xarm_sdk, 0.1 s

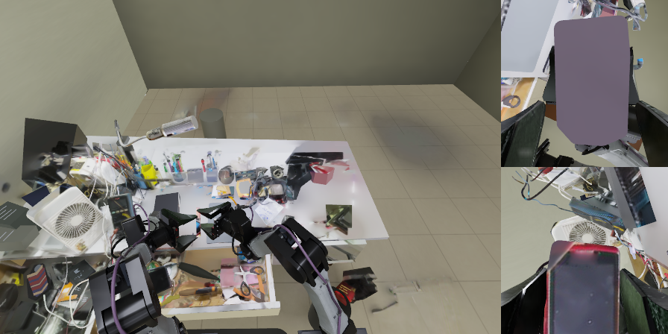R 388 196 110, 62 77 -17, -33 6 -94, 65. L 340 219 128, 68 -65 -34, 37 -10 93, 85. Camera -88 14 886, 69 -1 -73, -3 -100 -1
right.set_servo_cartesian([387.9, 195.9, 109.8, -100.2, 16.9, -42.0])
right.set_gripper_position(636)
left.set_servo_cartesian([339.8, 218.7, 127.9, 110.1, 10.0, 49.9])
left.set_gripper_position(835)

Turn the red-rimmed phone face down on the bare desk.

right.set_servo_cartesian([387.7, 196.1, 109.9, -100.2, 16.9, -42.0])
right.set_gripper_position(235)
left.set_servo_cartesian([344.3, 214.9, 129.8, 109.8, 9.5, 50.7])
left.set_gripper_position(844)
